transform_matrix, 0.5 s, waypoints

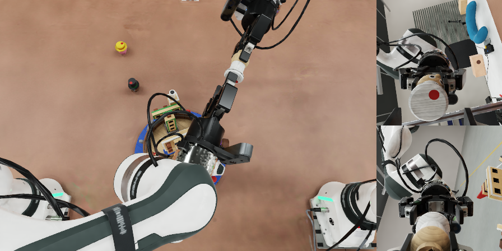R 317 -119 400, -92 39 -2, 12 22 -97, 42. L 262 -84 396, 93 -37 -1, 8 23 -97, 69. Camera 0 1 849, 32 1 -95, 1 -100 0
right matrix: 0.370 0.119 -0.921 0.317 0.894 0.223 0.388 -0.119 0.252 -0.967 -0.024 0.400; gripper: 0.042
left matrix: -0.364 0.084 0.928 0.262 -0.899 0.230 -0.374 -0.084 -0.245 -0.969 -0.008 0.396; gripper: 0.069

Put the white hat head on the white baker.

right matrix: 0.371 0.120 -0.921 0.317 0.894 0.223 0.389 -0.119 0.252 -0.967 -0.024 0.400; gripper: 0.003
left matrix: -0.374 0.122 0.919 0.272 -0.891 0.226 -0.393 -0.097 -0.256 -0.966 0.025 0.399; gripper: 0.070
